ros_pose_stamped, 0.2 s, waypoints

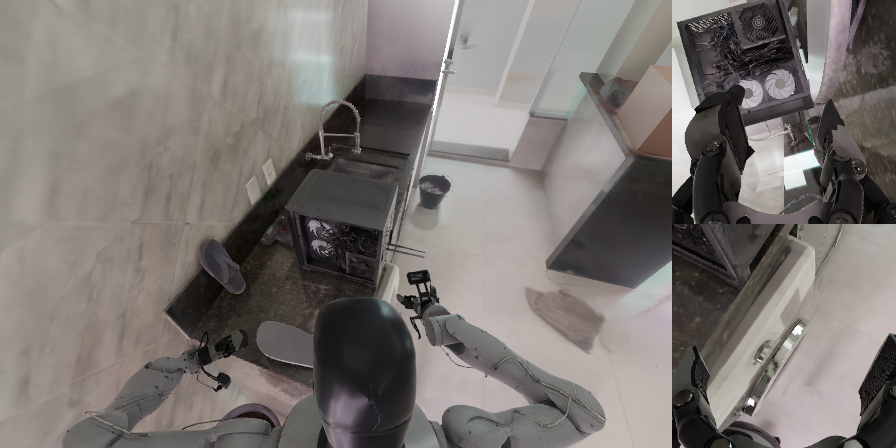R 461 -249 177, 82 11 -56, 13 -99 0, 120. L 340 356 127, 44 -88 -18, 8 24 -97, 53. Camera -79 19 1103, 70 0 -71, -4 -100 -4
right_pose: {position: {x: 0.4612, y: -0.2488, z: 0.1771}, orientation: {x: -0.880, y: -0.055, z: -0.470, w: 0.032}}
right_gripper: {position: 0.1195}
left_pose: {position: {x: 0.3402, y: 0.3564, z: 0.1268}, orientation: {x: -0.106, y: 0.762, z: -0.606, w: 0.202}}
left_gripper: {position: 0.0527}

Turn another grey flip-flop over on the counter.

right_pose: {position: {x: 0.4611, y: -0.2487, z: 0.1771}, orientation: {x: -0.880, y: -0.055, z: -0.470, w: 0.032}}
right_gripper: {position: 0.1205}
left_pose: {position: {x: 0.3425, y: 0.3506, z: 0.0905}, orientation: {x: -0.107, y: 0.760, z: -0.608, w: 0.203}}
left_gripper: {position: 0.0520}
